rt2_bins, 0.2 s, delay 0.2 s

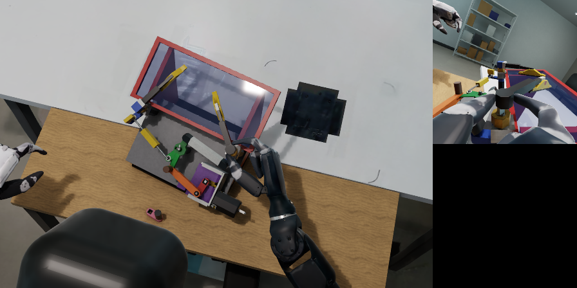R 457 -21 216, 19 98 3, 88 -18 44, 18, tips 1 91 167, 1 133 180, -12 97 120, -32 101 120, -51 103 119. L 310 324 214, 53 -50 -69, 82 8 57, 34, tips -13 107 156, -14 163 161, 5 116 106, 20 117 104, 41 119 105. Camera -16 -147 1315, 39 13 -91, 31 -95 0

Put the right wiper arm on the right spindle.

0 128 128 125 127 129 128 255 128 128 128 128 128 128 128 128 128 128 128 128 128 128 128 128 128 128 128 128 128 142 128 128 128 128 128 128 128 128 128 128 128 128 128 128 128
